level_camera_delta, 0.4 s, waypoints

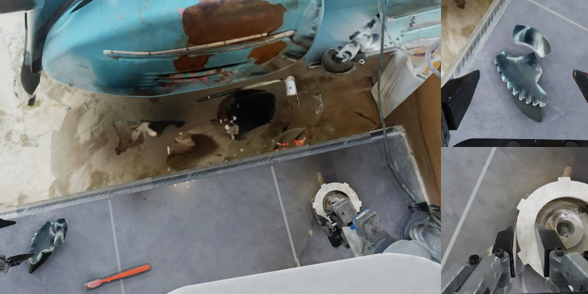R 239 1155 216, -31 82 48, 83 -1 55, 19. L -429 1095 152, 60 75 28, 60 -18 -78, 89. Camera 1191, 0 95 31, 100 0 0

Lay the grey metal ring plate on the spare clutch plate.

R499508500500500501513 L500500500500500500501
